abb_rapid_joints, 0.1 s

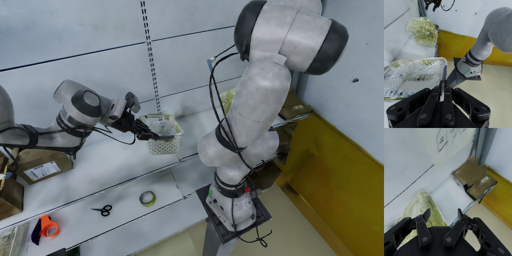R joints -11 -9 -42 -143 11 156 -20, 345 -813 234, 35 -17 -92, -68 -73 -12, 78. L joints -86 3 27 -132 -72 143 85, 237 -177 251, -24 -67 -70, -96 6 27, 9. Camera -307 -83 874, 62 -29 -73, -42 -91 0
T_ROB_R: MoveAbsJ [-11.0,-8.6,-42.3,-142.7,11.4,156.1,-20.2], vmax, fine, tool0;
T_ROB_R: g_MoveTo 78.4;
T_ROB_L: MoveAbsJ [-85.9,2.8,27.2,-131.9,-72.0,143.3,85.1], vmax, fine, tool0;
T_ROB_L: g_MoveTo 9.4;

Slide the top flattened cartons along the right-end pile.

T_ROB_R: MoveAbsJ [-9.0,-2.4,-46.9,-138.1,25.3,156.9,-25.1], vmax, fine, tool0;
T_ROB_R: g_MoveTo 78.3;
T_ROB_L: MoveAbsJ [-84.5,-3.9,28.8,-134.9,-58.9,139.7,75.5], vmax, fine, tool0;
T_ROB_L: g_MoveTo 0.0;
